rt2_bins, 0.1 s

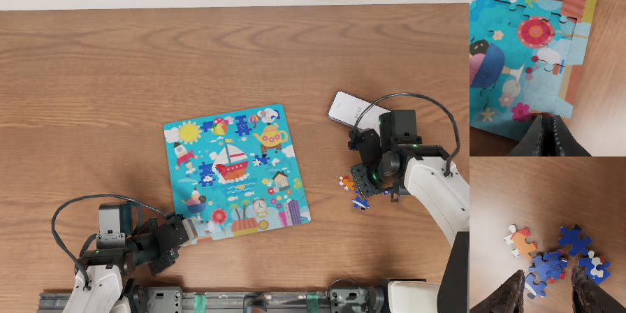R 262 -249 54, 16 2 -99, 34 -94 4, 36. L 138 157 20, 28 -60 -75, -90 -43 1, 0. Camera 27 30 890, 33 1 -95, 0 -100 -2

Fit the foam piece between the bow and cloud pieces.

0 128 123 126 128 128 130 155 128 128 128 128 128 128 255
